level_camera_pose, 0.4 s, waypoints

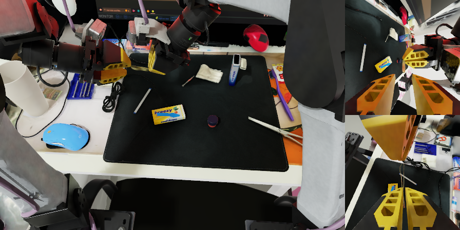R -61 395 419, -64 76 -8, -18 -6 98, 4. L -125 375 399, 88 44 18, 46 -88 -13, 32. Camera 544, -3 81 58, 100 4 0
R485599355436576492482494598004 L469594350588544518546412487032

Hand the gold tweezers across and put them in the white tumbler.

R485599355436576492482494598000 L472596352588544519546412488032
